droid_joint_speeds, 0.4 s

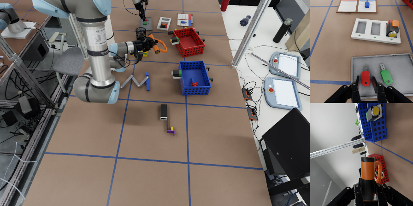R joints 0 -61 85 6 29 120, 363 -41 205, 87 47 -13, -25 20 -95, 35. L joints 0 -57 -109 -150 -69 -91, 218 576 22, 34 1 -94, 1 -100 -1, 42. Camera 416 -1124 1014, -3 58 -82, 100 6 1

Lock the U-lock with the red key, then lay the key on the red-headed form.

[0.00, 0.00, 0.00, 0.00, 0.00, 0.00, 1.00, 0.00, 0.00, 0.00, 0.00, 0.00, 0.00, 0.98]
